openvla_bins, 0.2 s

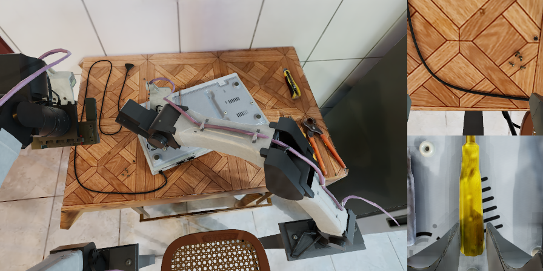R -123 -4 707, -13 -21 97, 99 -8 11, 18. L -304 9 549, -10 0 99, 99 -8 10, 86. Camera 694, 5 -46 -89

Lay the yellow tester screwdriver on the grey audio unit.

128 128 128 127 128 128 0 128 128 128 128 128 128 255
